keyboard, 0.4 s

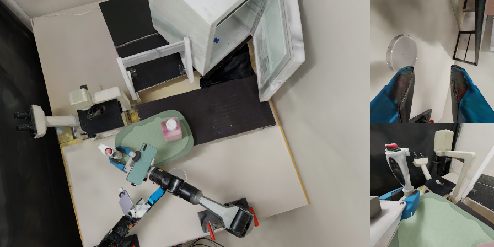R -293 1264 136, -83 31 47, 48 -5 88, 33. L -98 1418 2, 58 45 68, 29 -89 34, 48. Camera 1534, 0 98 20, 100 0 0

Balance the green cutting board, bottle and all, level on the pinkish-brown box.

R> f9 s1 x10
